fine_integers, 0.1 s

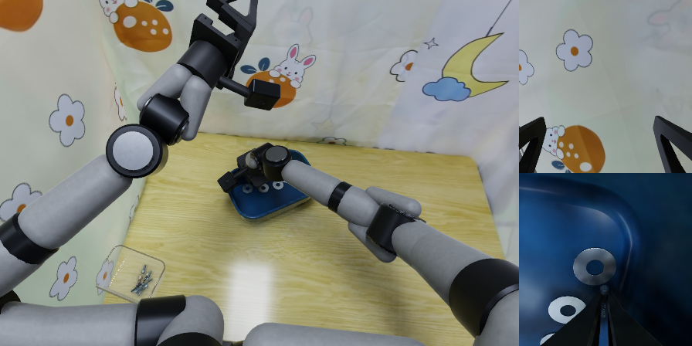R 494 134 18, 11 7 -99, 78 62 13, 5. L 454 143 547, 92 -39 8, 23 34 -91, 89. Camera 9 79 830, 53 4 -84, 8 -100 0
49404,13404,1789,13378,27659,1667,533,45416,14320,54695,-5984,15067,-12352,8905

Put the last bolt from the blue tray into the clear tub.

48847,12923,5340,13393,27615,1627,0,45407,14303,54703,-5982,15068,-12352,8899
